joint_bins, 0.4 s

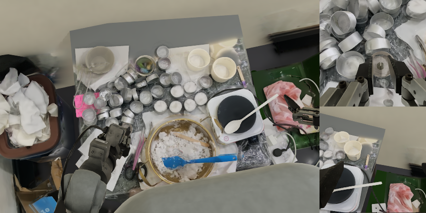R joints -116 77 74 134 19 -31 -40, 294 -343 235, 77 19 -61, 24 -97 1, 100. L joints 95 -69 -15 -116 -1 36 10, 308 104 26, 55 -31 -77, -49 -87 0, 20. Camera 104 35 1059, 24 -4 -97, -17 -99 0

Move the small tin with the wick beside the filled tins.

128 128 128 128 128 128 128 255 136 109 130 122 128 134 103 131
